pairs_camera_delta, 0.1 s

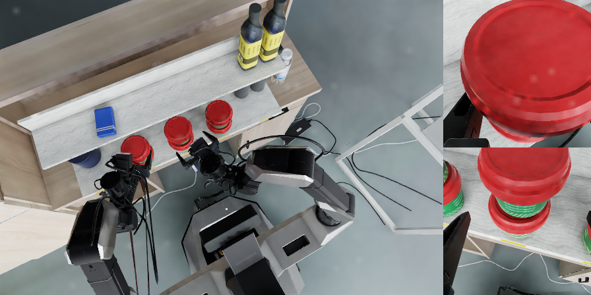R -95 -9 933, -60 -56 57, 76 -62 18, 105. L -279 18 956, 8 -79 61, 100 8 -3, 76. Camera 1117, 0 -29 -96

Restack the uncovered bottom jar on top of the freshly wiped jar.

R: grip=+1 | L: position x=+0 y=+0 z=+0 rotation rx=+0.0 ry=-0.1 rz=-0.2 grip=-18
